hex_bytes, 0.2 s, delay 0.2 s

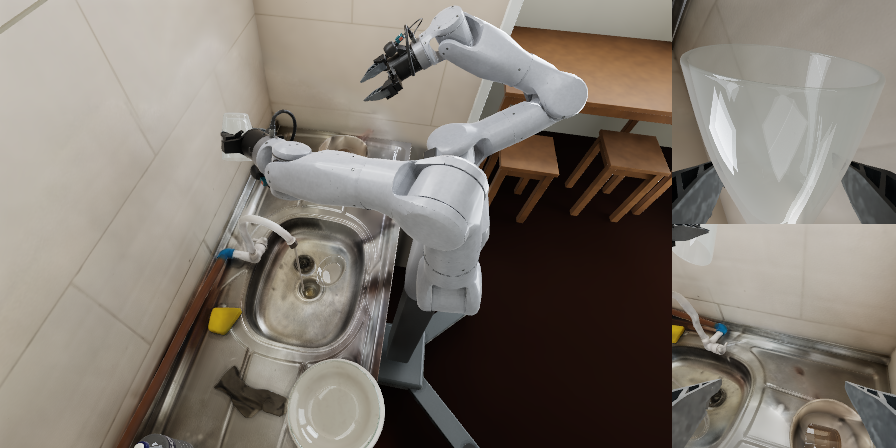R 78 618 890, -82 57 -6, -7 1 100, 82. L -234 595 703, -57 27 78, -81 -32 -49, 70. Camera 1024, 0 81 58, 100 0 0

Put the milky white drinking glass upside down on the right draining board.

8008008008008008000197A86F98408C27EB8DAAA0
